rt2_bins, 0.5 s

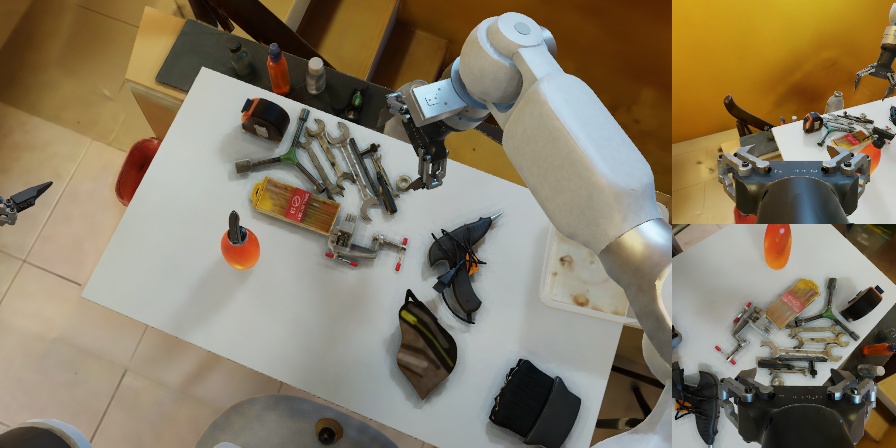R 537 56 113, -16 33 -93, 70 70 13, 102. L 305 475 273, 79 -28 -55, -34 -94 -1, 102. Camera 151 -9 1089, 26 10 -96, 37 -93 0

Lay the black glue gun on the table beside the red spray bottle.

0 106 51 97 117 143 158 0 128 128 128 128 128 128 0
